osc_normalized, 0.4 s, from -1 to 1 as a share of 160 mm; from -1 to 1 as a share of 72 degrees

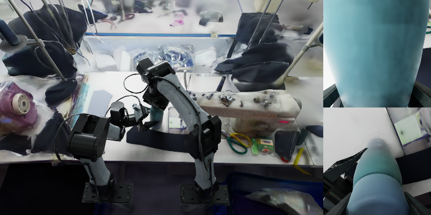R 322 1 212, 15 3 -99, -42 -91 -8, 48. L 326 15 104, 30 -94 -16, -95 -29 -8, 62. Camera -129 -22 915, 53 0 -85, 2 -100 0

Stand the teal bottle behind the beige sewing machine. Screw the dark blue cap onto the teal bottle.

[-0.001, 0.005, -0.001, 0.004, 0.001, 0.000, -0.70, 0.006, 0.006, -0.005, 0.005, 0.003, 0.012, 0.55]
